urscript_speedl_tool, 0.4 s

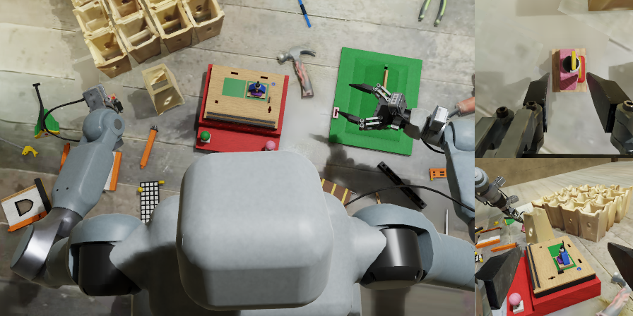R 276 1248 365, -90 19 40, 42 9 90, 80. L -391 1483 418, -21 87 45, 92 1 40, 34. Camera 1544, 0 99 17, 100 0 0

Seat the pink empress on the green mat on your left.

speedl(in_tool([0.000, 0.000, 0.000, 0.00, 0.00, 0.00]), a=5) # right
rq_move(54) # right
speedl(in_tool([0.000, -0.001, 0.028, 0.00, 0.00, 0.00]), a=5) # left
rq_move(168) # left
